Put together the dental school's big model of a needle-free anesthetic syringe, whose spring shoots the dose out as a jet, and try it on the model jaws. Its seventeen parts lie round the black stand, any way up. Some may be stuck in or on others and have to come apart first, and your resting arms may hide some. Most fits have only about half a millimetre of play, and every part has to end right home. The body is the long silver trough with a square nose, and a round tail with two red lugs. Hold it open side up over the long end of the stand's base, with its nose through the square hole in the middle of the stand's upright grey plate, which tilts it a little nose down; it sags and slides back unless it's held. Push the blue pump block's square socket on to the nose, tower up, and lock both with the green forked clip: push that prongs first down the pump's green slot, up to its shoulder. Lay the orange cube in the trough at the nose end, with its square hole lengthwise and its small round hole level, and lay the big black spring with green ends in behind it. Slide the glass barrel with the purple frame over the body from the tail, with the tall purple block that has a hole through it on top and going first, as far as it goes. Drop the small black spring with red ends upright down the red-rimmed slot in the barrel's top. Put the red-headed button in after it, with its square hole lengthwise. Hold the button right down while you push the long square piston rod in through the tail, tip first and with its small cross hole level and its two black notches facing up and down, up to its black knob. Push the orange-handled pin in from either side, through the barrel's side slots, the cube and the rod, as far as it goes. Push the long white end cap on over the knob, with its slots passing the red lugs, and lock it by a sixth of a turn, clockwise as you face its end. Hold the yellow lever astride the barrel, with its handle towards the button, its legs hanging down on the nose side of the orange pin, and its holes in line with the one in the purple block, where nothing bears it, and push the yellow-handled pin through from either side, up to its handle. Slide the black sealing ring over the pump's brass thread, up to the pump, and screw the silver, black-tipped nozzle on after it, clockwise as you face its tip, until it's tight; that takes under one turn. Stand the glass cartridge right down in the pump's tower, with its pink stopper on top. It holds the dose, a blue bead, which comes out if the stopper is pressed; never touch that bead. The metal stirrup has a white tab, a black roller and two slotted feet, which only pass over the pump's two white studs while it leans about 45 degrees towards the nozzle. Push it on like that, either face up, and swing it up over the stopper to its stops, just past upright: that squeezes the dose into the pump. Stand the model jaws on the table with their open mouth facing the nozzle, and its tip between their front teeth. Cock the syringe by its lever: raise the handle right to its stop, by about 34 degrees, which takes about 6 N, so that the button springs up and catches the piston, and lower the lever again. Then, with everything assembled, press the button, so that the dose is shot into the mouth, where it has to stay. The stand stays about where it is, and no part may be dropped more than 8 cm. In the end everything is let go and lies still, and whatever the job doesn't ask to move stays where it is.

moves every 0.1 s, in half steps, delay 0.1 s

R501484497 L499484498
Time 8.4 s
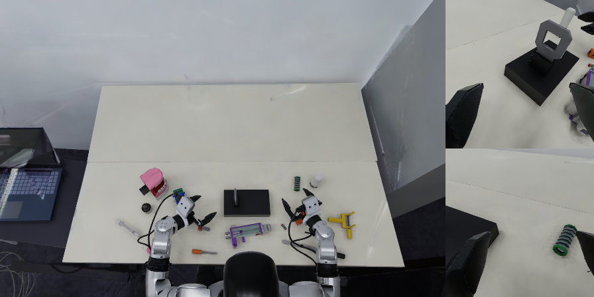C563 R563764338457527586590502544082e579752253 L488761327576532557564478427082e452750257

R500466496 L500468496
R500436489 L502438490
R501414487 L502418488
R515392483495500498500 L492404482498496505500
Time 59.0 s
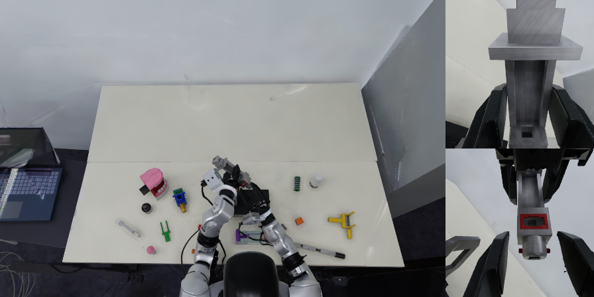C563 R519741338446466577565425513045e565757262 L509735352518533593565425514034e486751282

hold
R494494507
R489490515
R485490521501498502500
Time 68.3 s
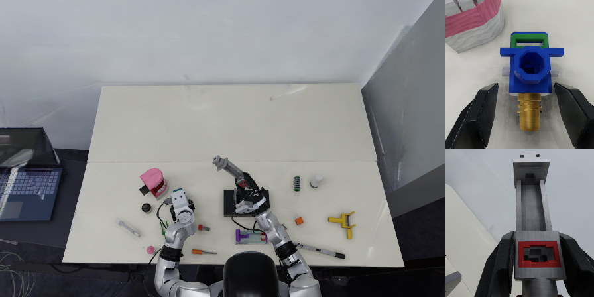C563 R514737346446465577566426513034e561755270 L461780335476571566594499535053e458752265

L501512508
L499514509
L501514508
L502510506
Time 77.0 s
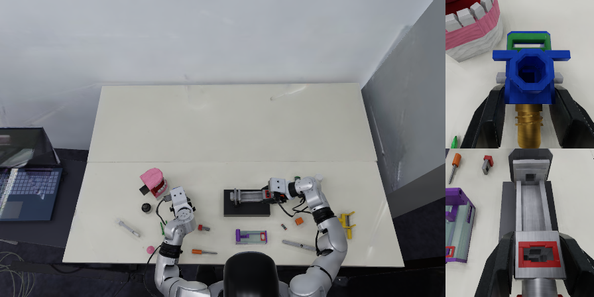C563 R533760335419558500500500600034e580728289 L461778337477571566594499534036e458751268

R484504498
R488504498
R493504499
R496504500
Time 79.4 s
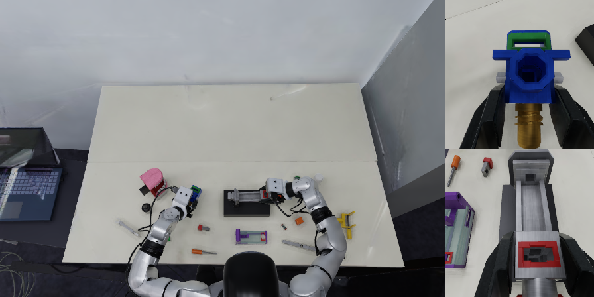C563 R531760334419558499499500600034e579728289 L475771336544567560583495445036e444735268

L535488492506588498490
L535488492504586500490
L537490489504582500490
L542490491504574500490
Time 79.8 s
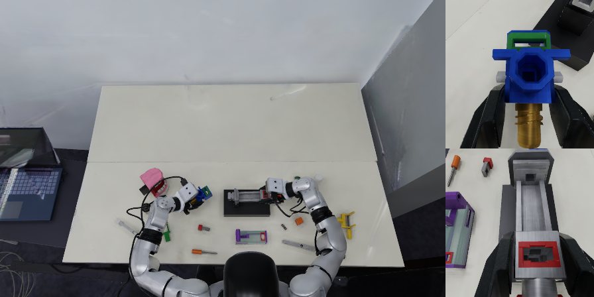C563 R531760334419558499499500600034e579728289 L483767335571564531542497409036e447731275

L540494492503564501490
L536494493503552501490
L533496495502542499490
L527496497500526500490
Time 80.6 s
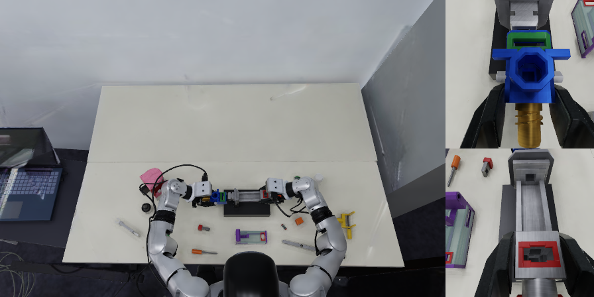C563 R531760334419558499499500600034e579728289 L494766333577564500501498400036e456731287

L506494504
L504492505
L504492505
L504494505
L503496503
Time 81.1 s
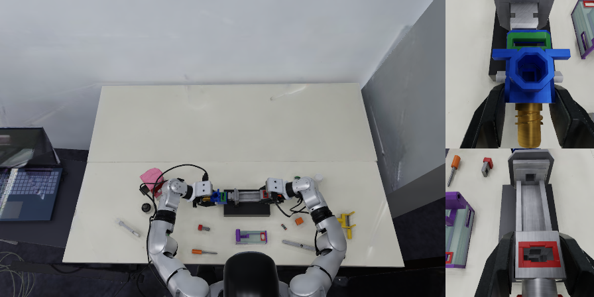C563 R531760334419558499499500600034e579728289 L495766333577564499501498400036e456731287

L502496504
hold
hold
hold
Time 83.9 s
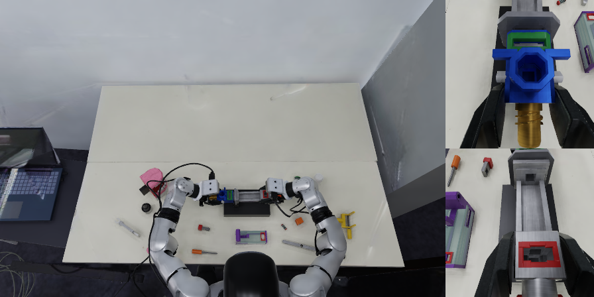C563 R531760334419558499499500600034e579728289 L500765334577563500501499400036e457729288

L513498499
L510500498
L506500500
L504500500
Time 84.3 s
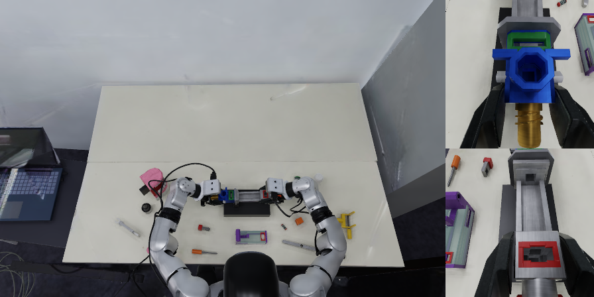C563 R531760334419558499499500600034e579728289 L501764334577563500502498400036e457729288

L504500500
L504500500
L504500500
L504500500
L504500498
L502500499500500500514
L498500501500500500508
L497500499498500501505
L491504499
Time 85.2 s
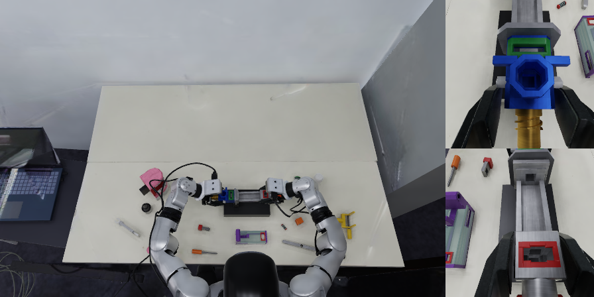C563 R531760334419558499499500600034e579728289 L502764334578563500501499400044e457729289

L493504499
L493504499
L493504499
L493504499
L493504499
L494502500
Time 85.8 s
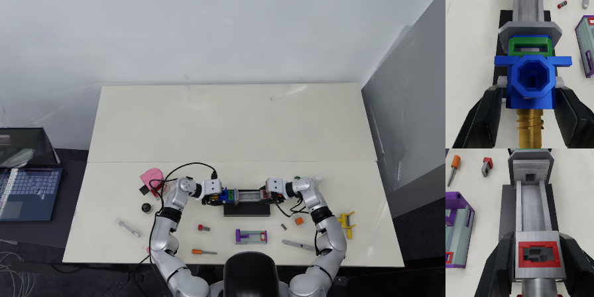C563 R531760334419558499499500600034e579728289 L502764334578563500502499400043e457729289

L494502500
L496502500
hold
hold
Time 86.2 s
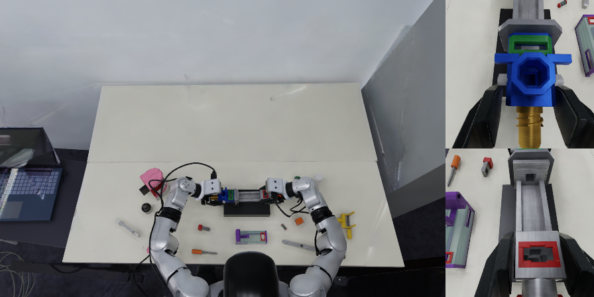C563 R531760334419558499499500600034e579728289 L502764334577563500502498400043e457729289

hold
hold
L482504499
L467506499
L450504499
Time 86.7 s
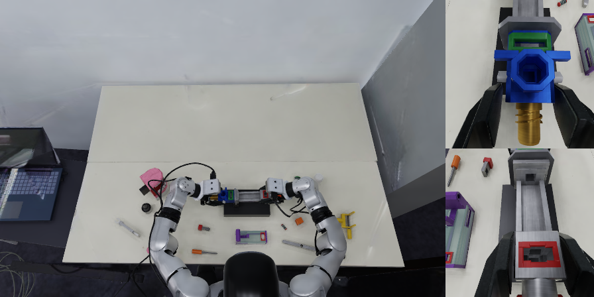C563 R531760334419558499499500600034e579728289 L499765334577564500502498400043e457729288

L442502501502502499500
L425492493515512505500
L412484487527520508500
L406480477547534515500
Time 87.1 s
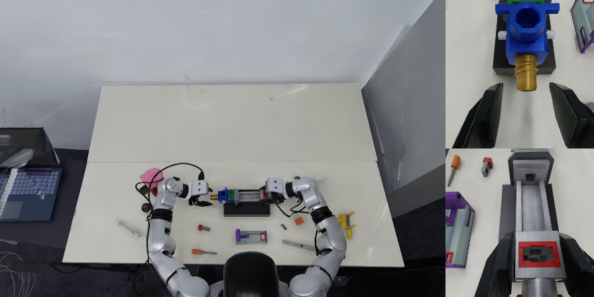C563 R531760335419558499499500600034e579728289 L487763333576565501497505400043e454728286

L406486468559542516500
L416492462569546521500
L435496460576546520500
L452498459576544520500
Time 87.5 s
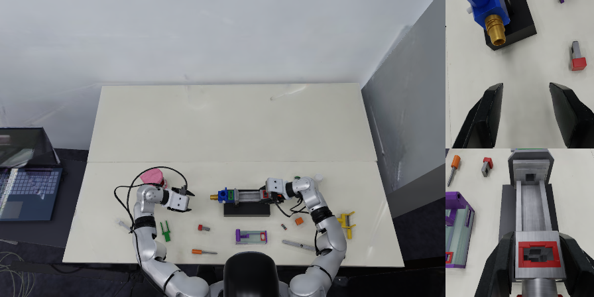C563 R531760335419558499499500600034e579728289 L471762326568573508470538412043e447726280

L463498459576544520500e466482449
L465506458564534527500e463476438
L459518450550524535500
L461526454536512550500
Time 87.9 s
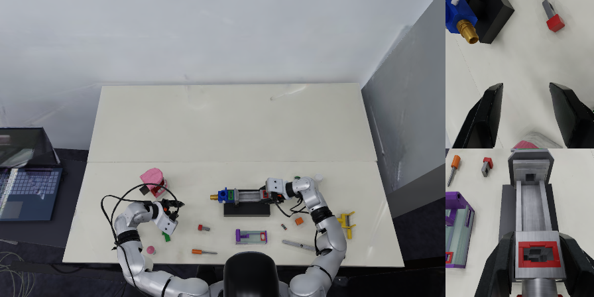C563 R531760335419558499499500600034e579728289 L462765318559577525448560439043e441722268

L456516467535504563500
L460510473536506574500
L470506476535512578500
L487502479530518572500
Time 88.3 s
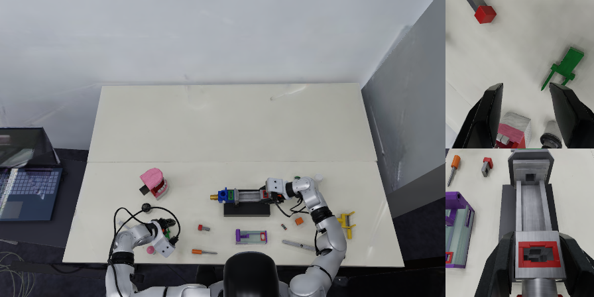C563 R531760335419558499499500600034e579728289 L452773305522592531424536446043e437716252

L498488494534522564500
L493480505532520556500
L485504474515516552500
L489510470508514544500
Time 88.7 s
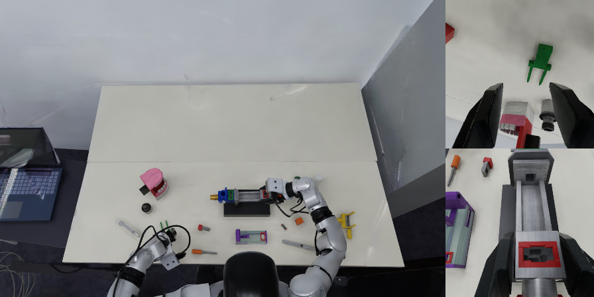C563 R531760335419558499499500600034e579728289 L452772303497590544409516462043e437715244

L491514469505512537500
L493512479501506523500
L494510485500502511500
L495508489
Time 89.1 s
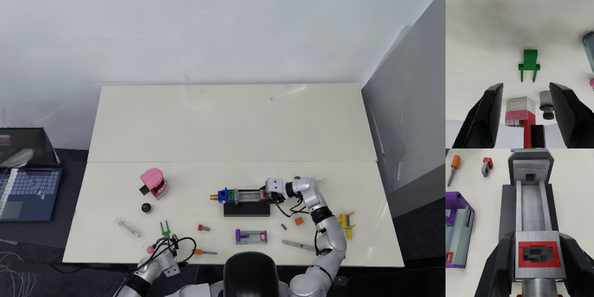C563 R531760335419558499499500600034e579728289 L452773300486587548405502468043e437717241

L496506491
L497506493
L494506492
L495506493
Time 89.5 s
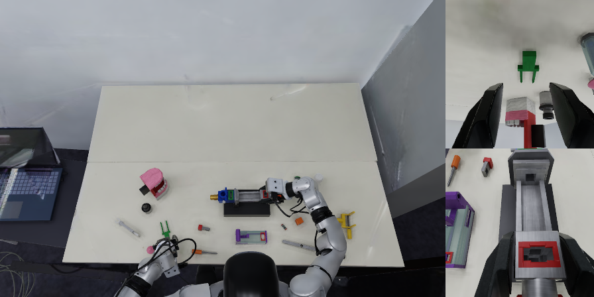C563 R531760335419558499499500600034e579728289 L452773299485587548405502468043e437717240

L497504497
hold
hold
hold
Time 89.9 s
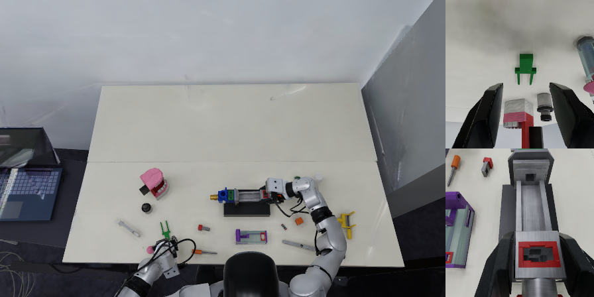C563 R531760335419558499499500600034e579728289 L451774299485587547406501467043e437717240

hold
L499508503498500501491
L499518507498500501491
L497524508498500501495
L495530504
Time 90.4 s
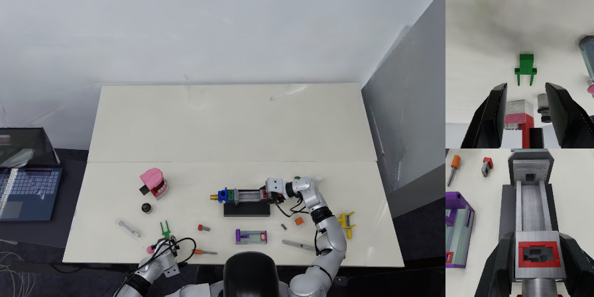C563 R531760335419558499499500600034e579728289 L451775300484587547406501467035e437718242

L495528504
L495526504
L497524503
L500516500
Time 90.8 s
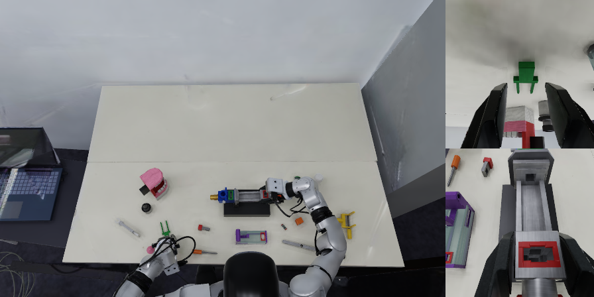C563 R531760335419558499499500600034e579728289 L450780302484587546406500467035e437720244

L500514500
L499514503
L498516505
L499516503
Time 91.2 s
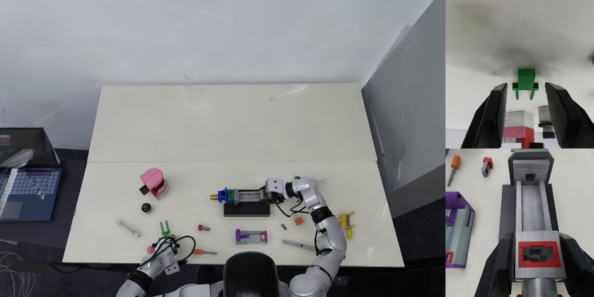C563 R531760335419558499499500600034e579728289 L450782302484587546406500467035e437722245

L500510500
L502504499
hold
hold
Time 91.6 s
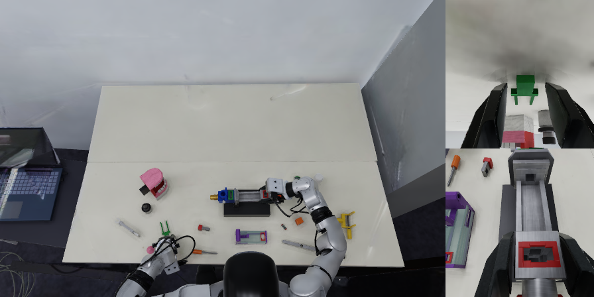C563 R531760335419558499499500600034e579728289 L449783302484587546406500467035e437723245

hold
L503500501500500500465
L503500501500500500465
L502500499500500500480
L502500499500500500486
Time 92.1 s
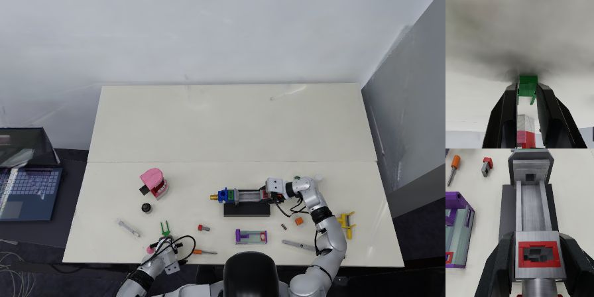C563 R531760335419558499499500600034e579728289 L450783302484587546406501467015e437723245

L500500500500500500486
L500500500500500500486
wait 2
L500490500
L499478498
L499470498
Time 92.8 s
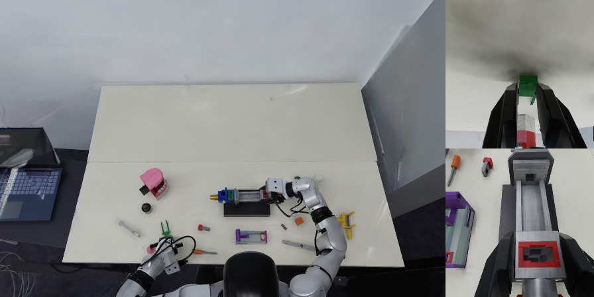C563 R531760335419558499499500600034e579728289 L450782302484588546405500467015e437722245

L501466502
L500474506
L500486506
L500494506
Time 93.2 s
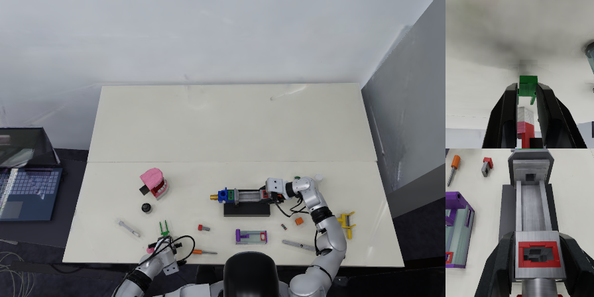C563 R531760335419558499499500600034e579728289 L450778302484587546406500467015e437719245

hold
hold
hold
hold
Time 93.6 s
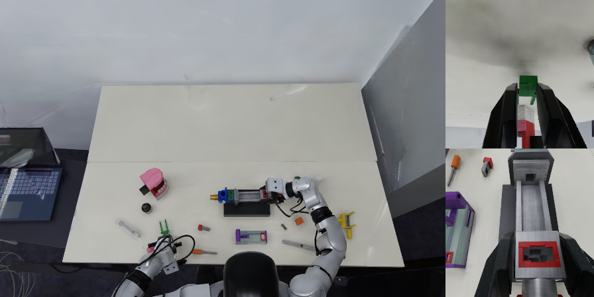C563 R531760335419558499499500600034e579728289 L450778302484587546406501467015e437719245

L519492499496496495490
L540488496492492491490
L567476494484486478490
L583470491477480471490
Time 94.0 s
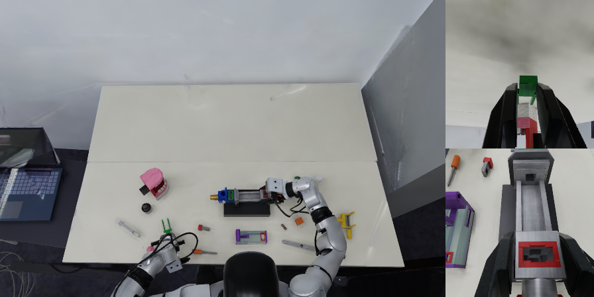C563 R531760335419558499499500600034e579728289 L456775303487589544407504463015e437720249

L592452496467472458490
L596442501459466448490
L587436505451460440490
L577430513448456437490
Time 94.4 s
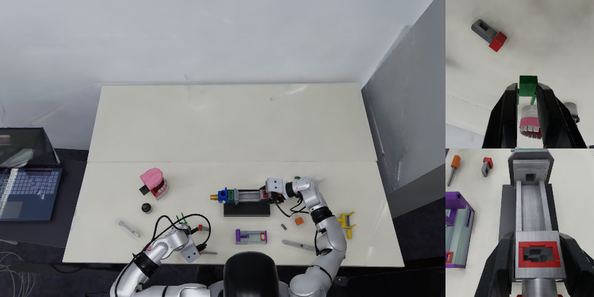C563 R531760335419558499499500600034e579728289 L472762307507596529419522446015e438722260

L566424522445454436490e519490577
L563420530447456436490e521478571
L559418538449456435490
L564416544450456434490
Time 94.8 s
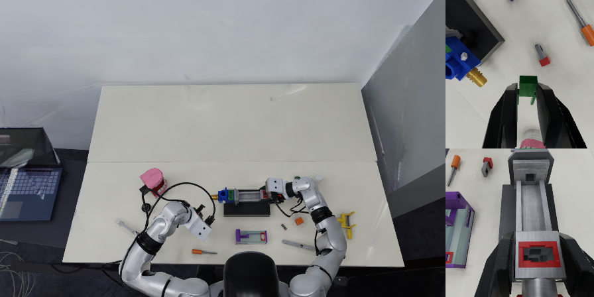C563 R531760335419558499499500600034e579728289 L484747313539592507446529421015e443721274

L568412554452458433490
L572410558452460433490
L578424562453464435490
L583434567456466438490
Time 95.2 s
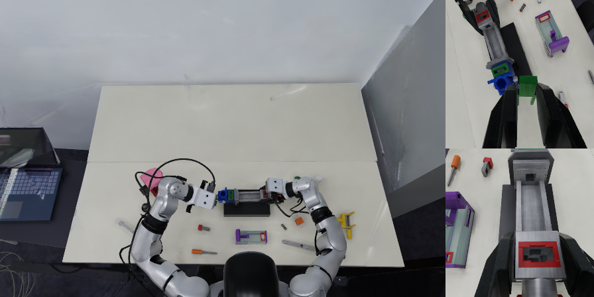C563 R531760335419558499499500600034e579728289 L498732323571570497477519405015e449719284

L561474563462468446490e536502535
L540506555469472452490e522514517
L512532538477478462490
L500540526485484469490
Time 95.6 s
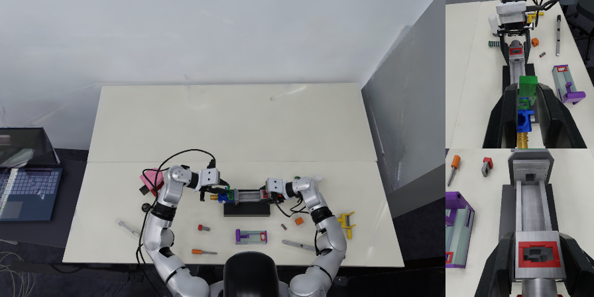C563 R531760335419558499499500600034e579728289 L506733332589546498497500400015e455721289

L498530516495492483490
L504516509504498490490
L509502505507502495490
L506494504506502498490
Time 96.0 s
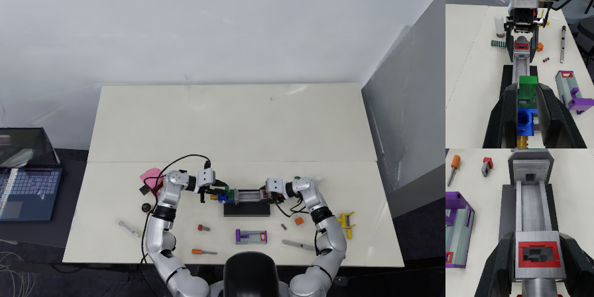C563 R531760335419558499499500600034e579728289 L505740333592540499501496400015e455726288

L506490504
L506490504
L506490504
L506490504
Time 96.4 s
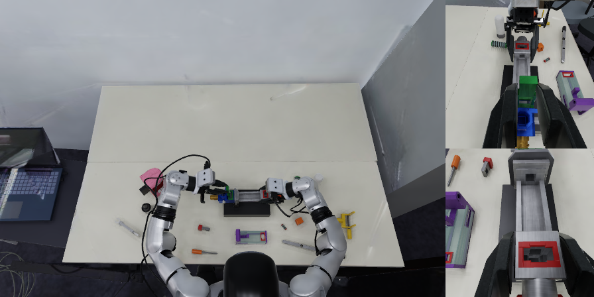C563 R531760335419558499499500600034e579728289 L505740334592540500501496400015e455726288

L505492502
L505494502
L503496501
hold
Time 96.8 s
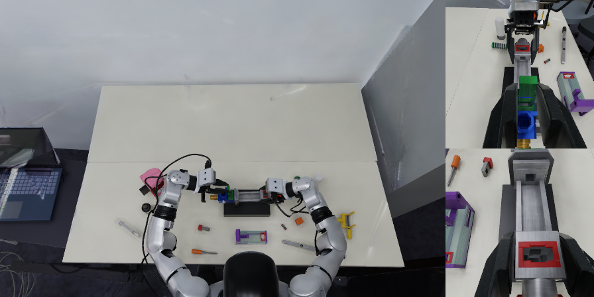C563 R531760335419558499499500600034e579728289 L506739334592540499500497400015e456726289

hold
hold
L499502503
L497504503499498498490
L499504503
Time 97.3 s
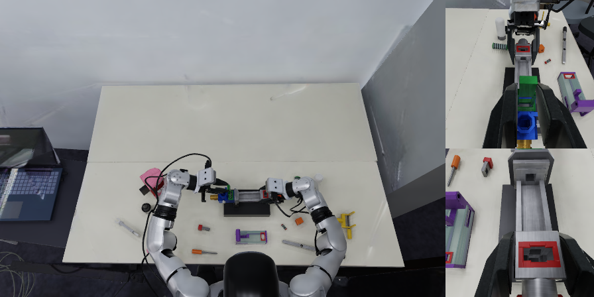C563 R531760335419558499499500600034e579728289 L505739334592540500501498400015e456726289

hold
hold
hold
L499504498
L497504499
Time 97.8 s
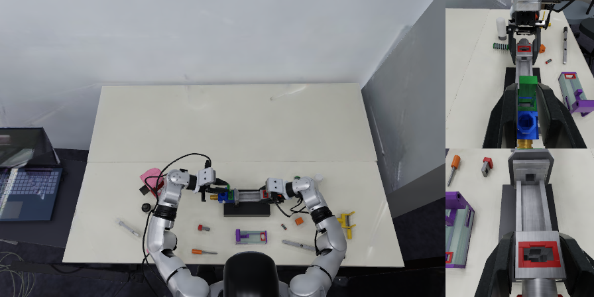C563 R531760335419558499499500600034e579728289 L505739334592539500501497400015e456726289

L499504498
L500502500
L500506500
L502506499
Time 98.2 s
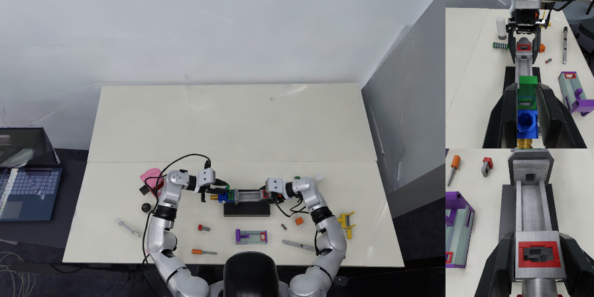C563 R531760335419558499499500600034e579728289 L505740334592539500501497400015e456727289

L502508499
L502508499
L502508499e495492498
L500508500e493490499
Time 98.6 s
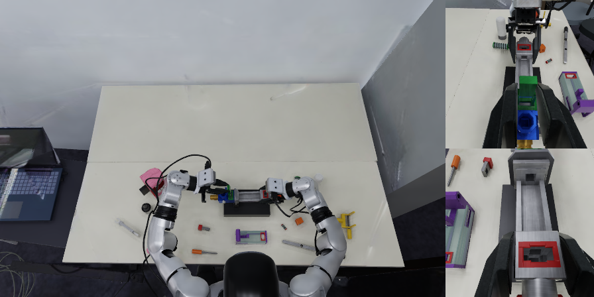C563 R531760335419558499499500600034e579728289 L506741334592539500501498400015e456727289

L499506498
L500506500
L500506500
L500510500
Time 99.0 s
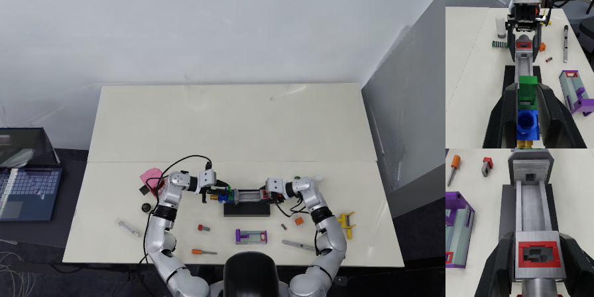C563 R531760335419558499499500600034e579728289 L506742334592539500501498400015e456726289

L500516500
L500520500
L500520500
L500520500
